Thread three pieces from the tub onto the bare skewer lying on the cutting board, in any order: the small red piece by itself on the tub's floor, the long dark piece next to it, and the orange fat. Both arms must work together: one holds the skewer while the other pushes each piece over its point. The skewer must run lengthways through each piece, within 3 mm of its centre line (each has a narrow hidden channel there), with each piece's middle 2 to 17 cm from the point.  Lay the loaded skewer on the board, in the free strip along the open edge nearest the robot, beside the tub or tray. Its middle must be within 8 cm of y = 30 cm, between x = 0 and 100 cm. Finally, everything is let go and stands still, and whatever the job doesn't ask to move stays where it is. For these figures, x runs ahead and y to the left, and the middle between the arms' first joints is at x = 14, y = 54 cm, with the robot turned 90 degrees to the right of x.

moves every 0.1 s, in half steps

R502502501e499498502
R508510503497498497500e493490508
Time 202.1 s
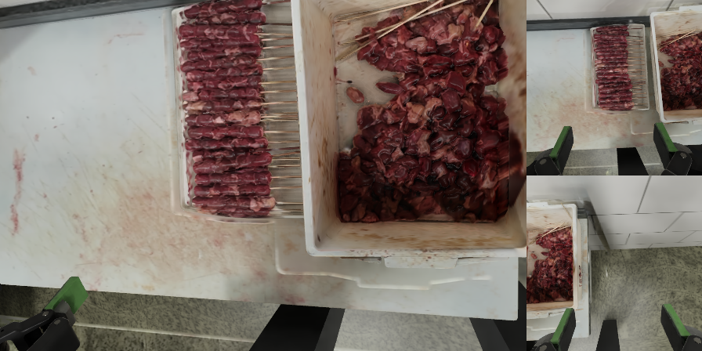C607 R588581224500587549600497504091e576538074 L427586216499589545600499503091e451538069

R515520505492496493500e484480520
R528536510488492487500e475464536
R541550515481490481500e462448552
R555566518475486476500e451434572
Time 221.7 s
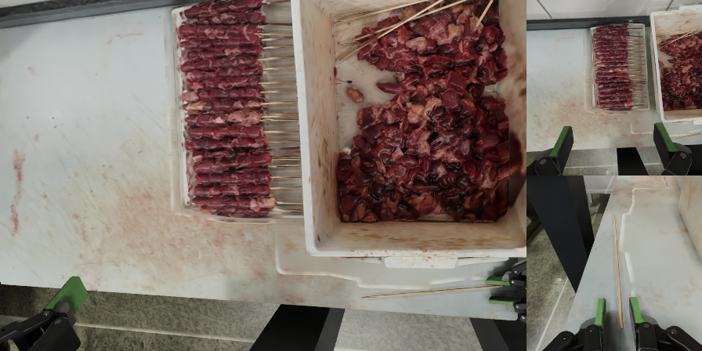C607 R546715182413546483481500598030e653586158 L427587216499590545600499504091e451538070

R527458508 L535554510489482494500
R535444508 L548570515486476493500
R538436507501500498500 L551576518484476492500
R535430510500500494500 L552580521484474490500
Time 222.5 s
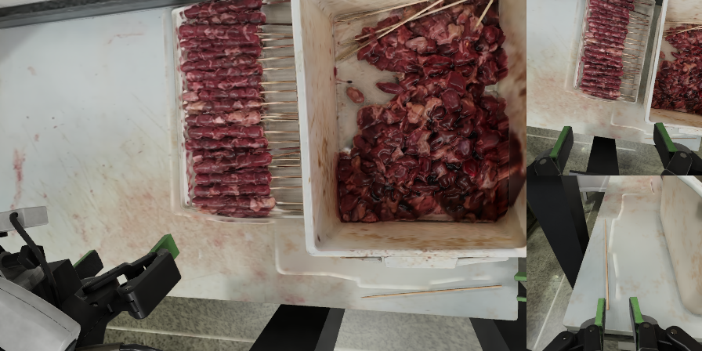C607 R555704188414549486484499599030e653573150 L440608219497596529597495526089e453527082

R516430531496508488500 L548564521486476491460
R518422545497510484500 L556572522484472490460
R514434533496508486500 L546558521488478492460
R515434531497508484500 L548562521486478491461
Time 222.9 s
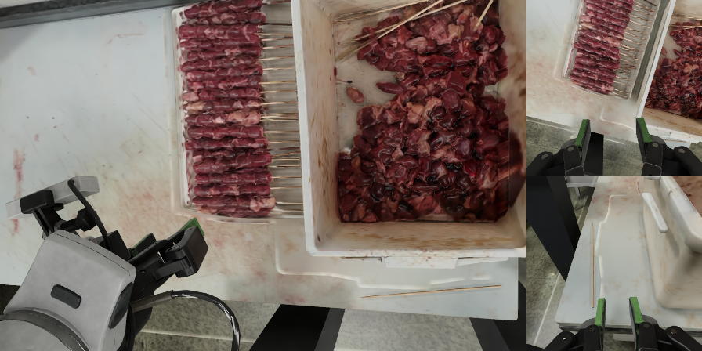C607 R557696195416553490488500599030e650564148 L446618220497598522593494537051e454521092

R516434533498510482500 L551564524486476491472
R516430544499512480500 L559570525484474490482
R513444530498510482500 L549554524488480492492
R515444529498510482500 L550558526486478491500
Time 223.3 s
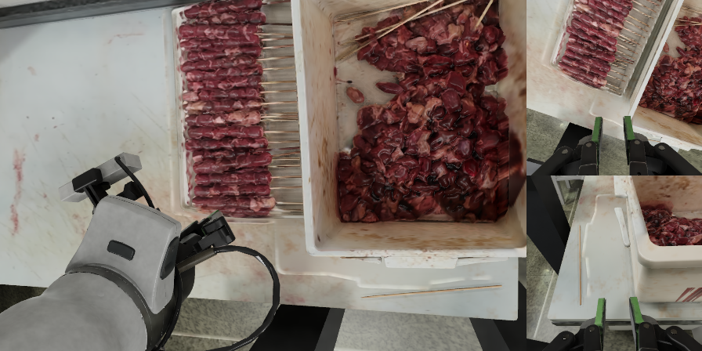C607 R560688203419558494493500600030e647555146 L452628222499599515588494546028e454516103

R516444533497512480500 L552562527484476490500
R519438543497514480500 L560572528483472490500
R513450528498512482500 L548558526486478491500
R515450529497510480500 L550562526486478491500
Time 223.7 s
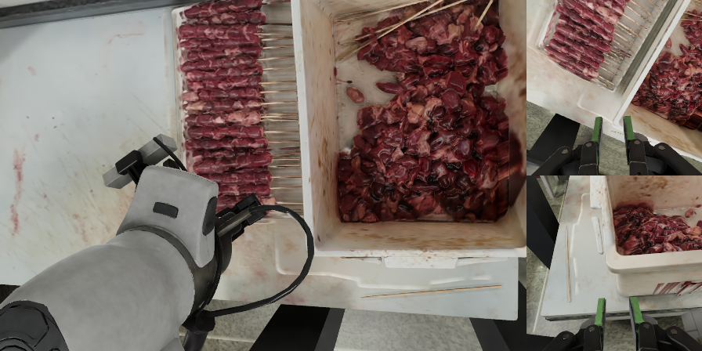C607 R563680211423563499499501600030e642547144 L458637223501600507583495556028e453513116

R515450531497512480500 L553564525486474491500
R517442542497514478500 L560572523484470490500
R513456528498510482500 L550556522488476492500
R511458529497512480500 L556556516488476492500
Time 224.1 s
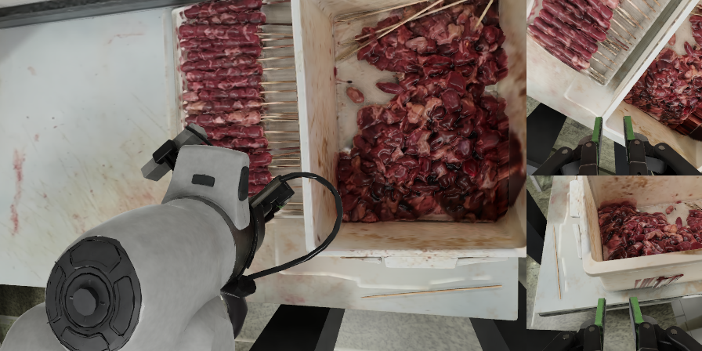C607 R566672218427569503504500600030e637540141 L465647224504600500576497565028e453512129

R509456533497512480500 L562556510490472492500
R507448545495516477500 L571560502490468492500
R506462530496512482500 L556544503491474495500
R497466533495512479500 L561540494493474495500
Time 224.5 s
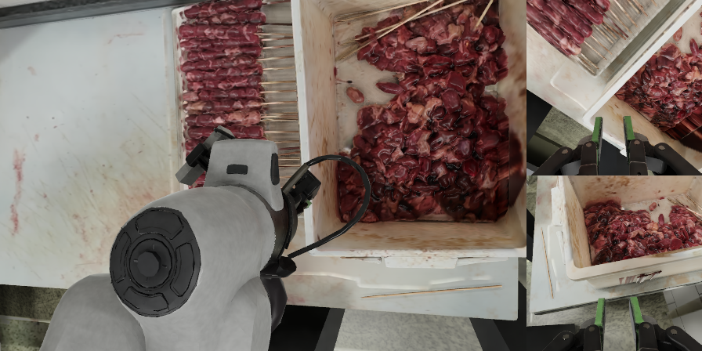C607 R567665225432573507510500600030e632535140 L472654223506600496568499573028e452512138

R488466540495516479500 L569536486495470496500
R481458553495518477500 L581538476495468496500
R483468541496514482500 L569528480497474497500
R473474539496516482500 L568524469499474497500
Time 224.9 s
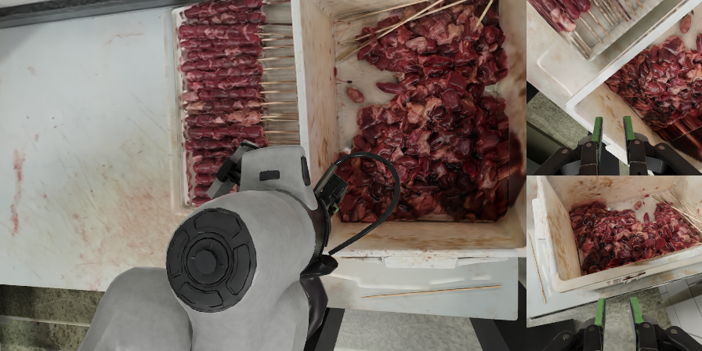C607 R565658232439578511517500598030e625529142 L482660220508599493557501582028e453513144

R464478542494518481500 L569520461500472500500
R450476550494522481500 L576518448502470501500
R456486540495516483500 L560512456502476501500
R446492538496516482500 L560508451504476501500
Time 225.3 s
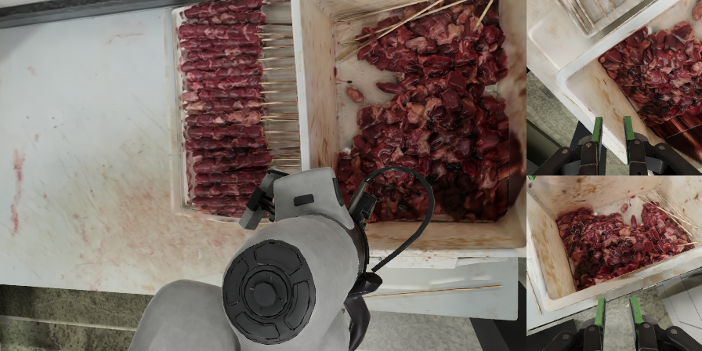C607 R559653239444581514526501597030e619525145 L492663214508599493546502589028e455514145

R440496538495518483500 L561506449503474503500
R428494542493520483500 L568506441505470504500
R441498534495514485500 L553502453505476504500
R439498535495514483500 L554502449505476504500
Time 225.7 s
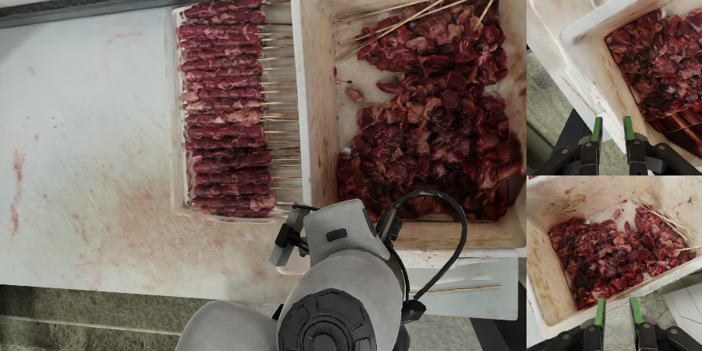C607 R550652243448584516533503594030e612522151 L501665206507600494535503593028e457514144

R437496539497518484500 L555502447505474504500
R427494544497520484500 L563504442505472504500
R443498535497516484500e395472537 L550502454505478504500
R442498537497516484500 L551504452505478504500
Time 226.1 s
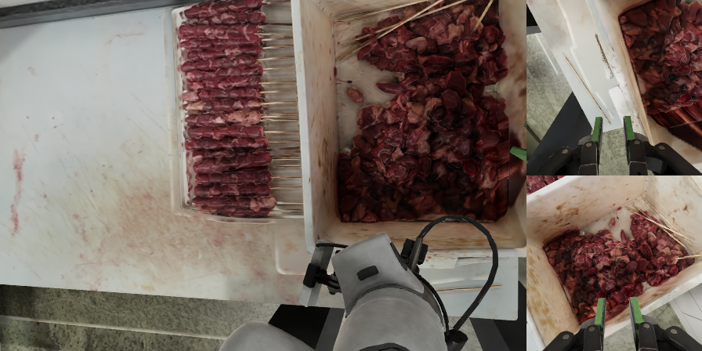C607 R540650248452586517540504592030e603520157 L510666198507600495524503597028e459514142

R441498541498518482500 L554506451507476505500
R431494545498522482500 L563508444506474506500
R444494537501518485500 L553508453505480504500
R439492540501518485500 L555512452503478503500
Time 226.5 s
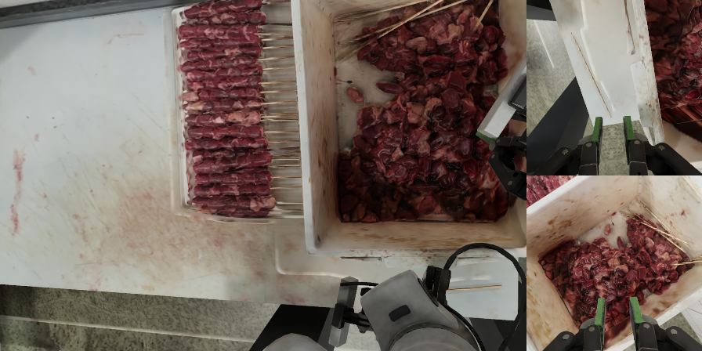C607 R531650253458589518547504588030e591518163 L518667190504600498513502599028e461514142

R437492541501518485500 L559516453503476503500
R427492544501520485500 L570520446503472503500
R439488535502516488500 L562514458502478501500
R433494533504514489500 L560534464502480501500
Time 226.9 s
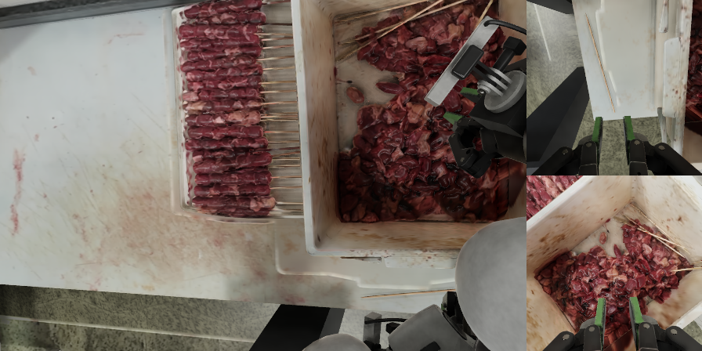C607 R522651258463591519554504584030e582519167 L526670183502600499501501600028e463515147

R433504533505516491500 L552552474502478501500
R421514536505516491500 L554572475500476500500
R432510525503512497500 L544562478497482501500
R429524521503510499500 L534574487499486502500e595542519
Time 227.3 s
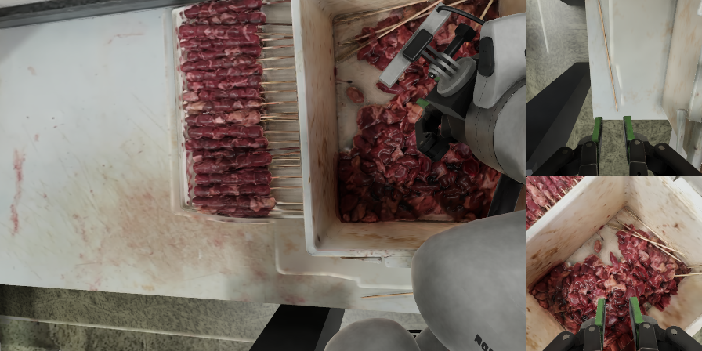C607 R515653261470593522559500581030e576520171 L530676180502600499493501600028e469519154

R430538524504508501500 L529582497501488503500
R425552526504510501500 L524592504502486501500
R431544520503506503500 L519574507502490501500
R431556516502504505500 L517576510502490501500
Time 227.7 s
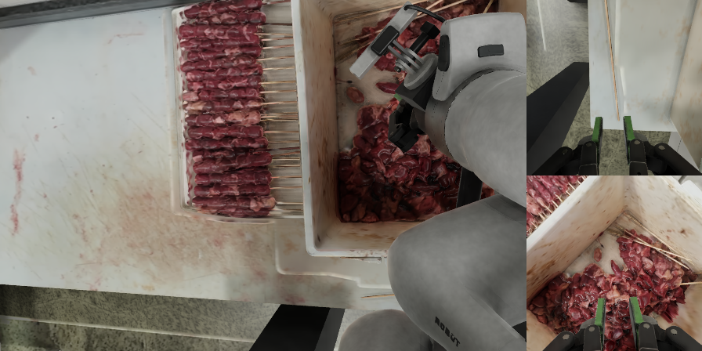C607 R508660264472593523563500578030e570525179 L533689179501600499488501599028e483526157

R435564515504504506500 L517580512502490501500
R438572514506504506500 L518582515502488501500
R437582511506502506500 L517572510502490501500e575560503
R435588509507500509500 L516562510502492501500e565552498
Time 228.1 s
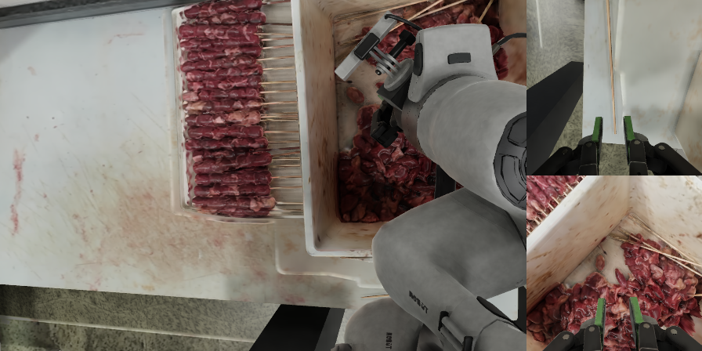C607 R502670265471592525564500577030e565532187 L533700180500600499482501598028e493534160

R438588508508500507500 L516548508
R440590508508500507500 L514528509
R442590509508500507500 L511514510
R441584511508500507500 L509502512
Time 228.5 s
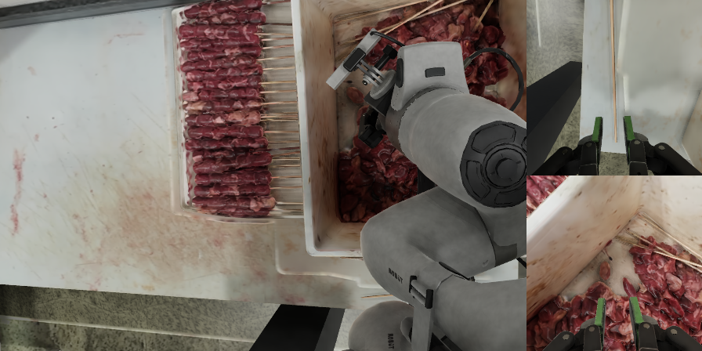C607 R497684265468591526564500577030e559541195 L534705179500600499481501598028e498539160

R452558510506500506500 L507498511
R455550512507500505500 L506496508e513500475
R460540511507500505500 L506496508e514500473
R462536510507500505500 L506498502
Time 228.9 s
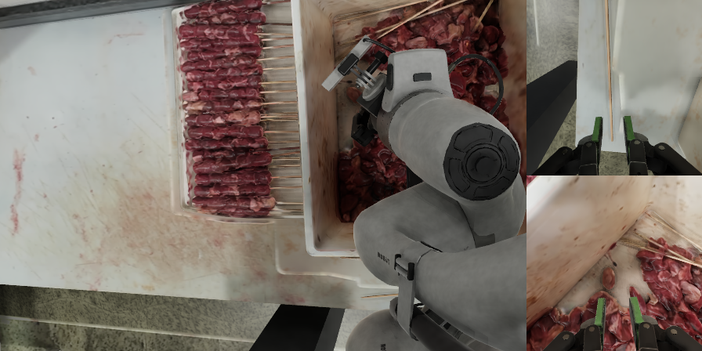C607 R494693266467590527564501577030e556549200 L535705181500600500481500598028e499539158

R464532506507498505500 L504498499
R466528505508498503500
R468522506508498503500 L498500506
R470518506508498503500 L496500505
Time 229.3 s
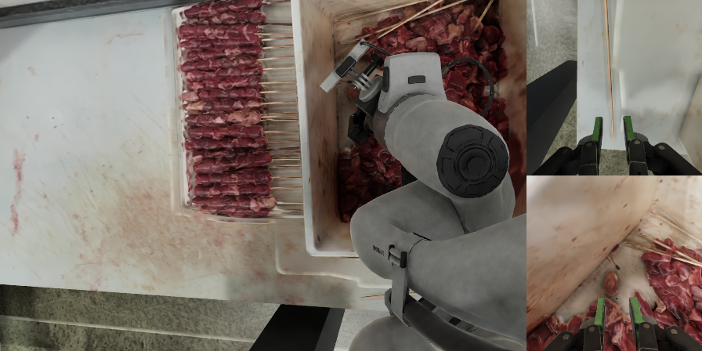C607 R492698266466590527565502576030e555554203 L535704181500600500482500598028e500539157

R471514504508498503500
R473514505508498501500
R473514503508498501500
R473510503508496501500 Le505500491
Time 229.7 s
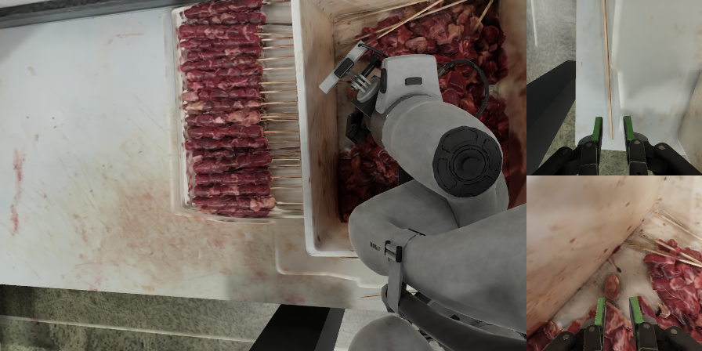C607 R491700266465590528565502576030e554556204 L535704181500600500482499598028e500539157

R476506502506496500500 Le505500491
R478500503506498500500 L502500494
R480496503506498500500 L503500492
R480494501506498500500 L501500496
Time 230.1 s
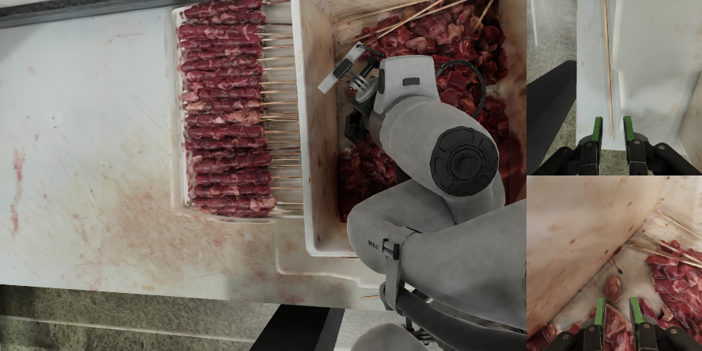C607 R490701266465589528565501576030e553558204 L535704181500600501482499598028e500539156

R482494502506498500500
R485496501
R489498500
hold
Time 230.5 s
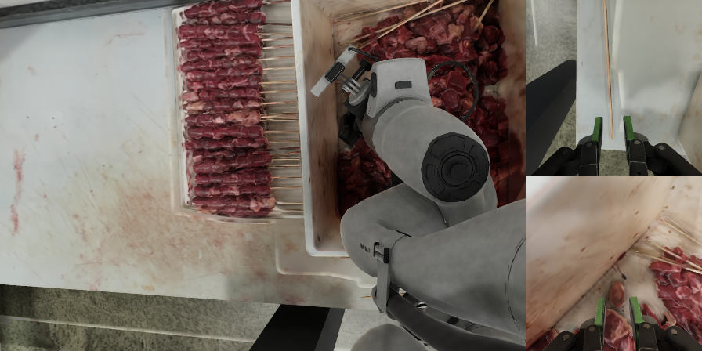C607 R488701266465589530564500577030e551558204 L535704181500600501482499598028e500539156

hold
R504500501
R506500502
hold
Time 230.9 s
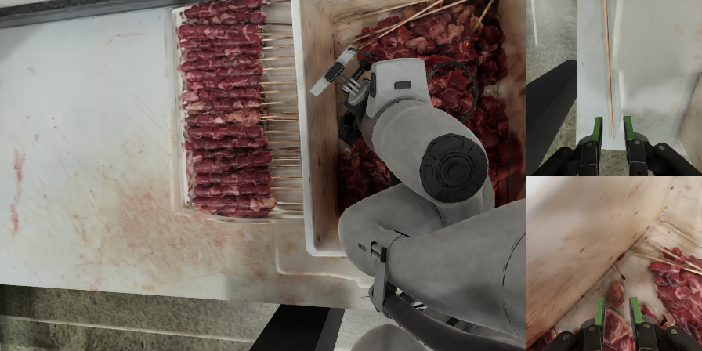C607 R488701267465589530564499577030e551558204 L535704181500600500482500598028e500539155

hold
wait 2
R487508508500498500506 L510508497
R472516518500498500506 L517516493
R472528518500498500505 L517526493
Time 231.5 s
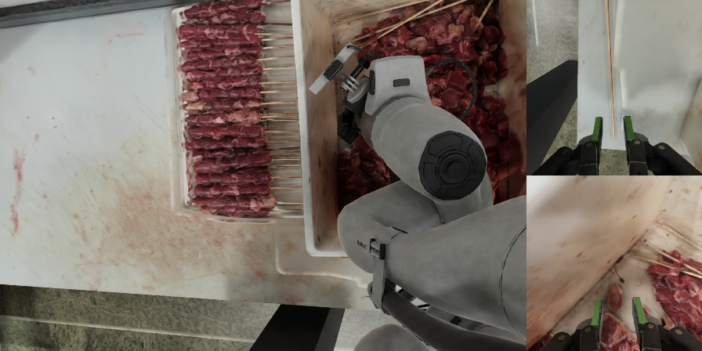C607 R487701268464588531564499577036e550559204 L536705180500600500482500598028e501540156

R477538511 L512536496
R487546502 L505542498
R494548500 L501546503
R498540499 L502546505503498499485
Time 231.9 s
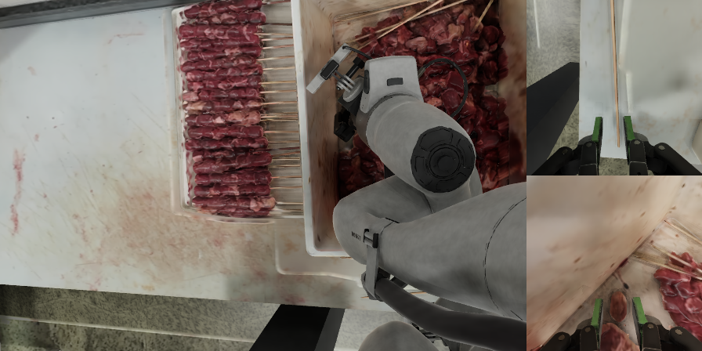C607 R485707268464588530563500577036e549564206 L537710179499600499483501598026e504543157

R499530502 L502544507503498497485
R499518502 L503532510503498497489
R497512503 L503526510
R497510503 L505522510
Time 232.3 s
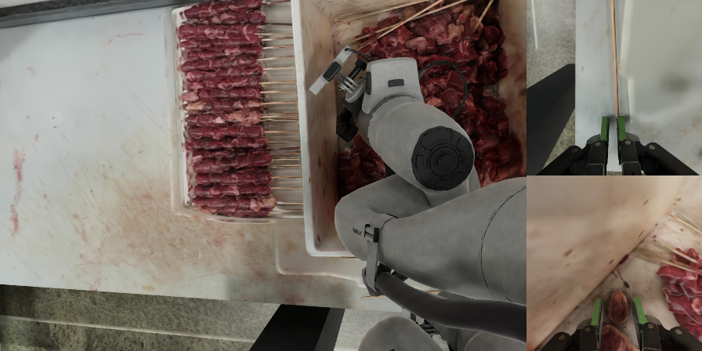C607 R486710268464589530563500577036e549567207 L536715179498600499483500598013e507548158

R497512503 L506518508
R497514503 L504516508
R496514501 L504514508
R496516501 L504512508
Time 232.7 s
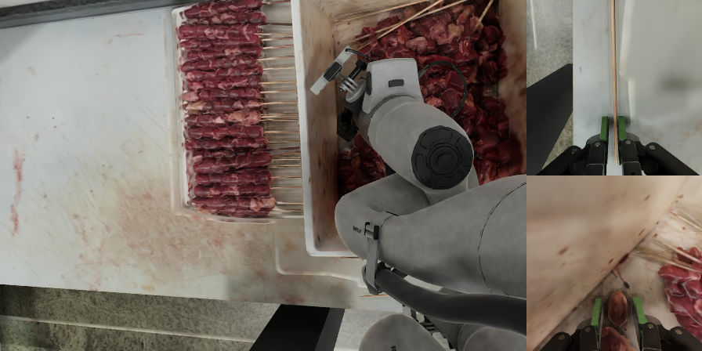C607 R486712268464589530563500577036e549568207 L537716179498600499482500598013e508549159

R496514501 L504510508
R495514502 L504510508
R495510502 L502510507
R495508502 L502510507
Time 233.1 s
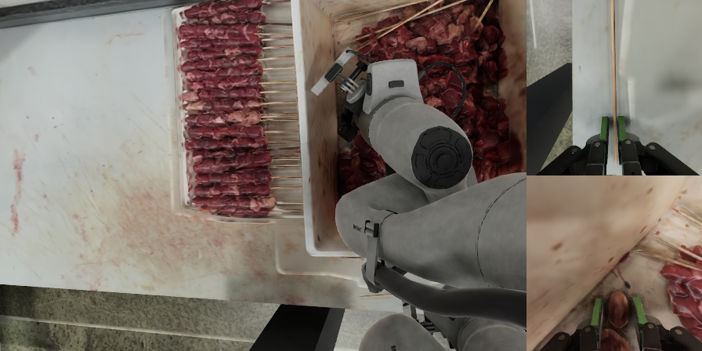C607 R486714268464589530564500577036e549570208 L537716179498600500482500598013e508549159

R500500500 L500500500500500500500
R500500500
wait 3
R496500499500500500500 L499500502
R494500500 L499500504
R494500500 L499502504
R494500500 L499502504
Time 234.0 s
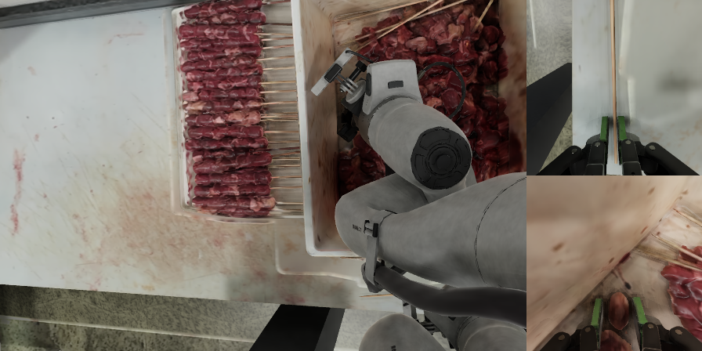C607 R485714268464589530563499577036e548570208 L537716179499600500482500598013e508549159

R496500501 L499504504
R497502501 L499504504
L499504504
L499506504
L499506504
L499506504
R499500502499500502464 L499504504500500500487
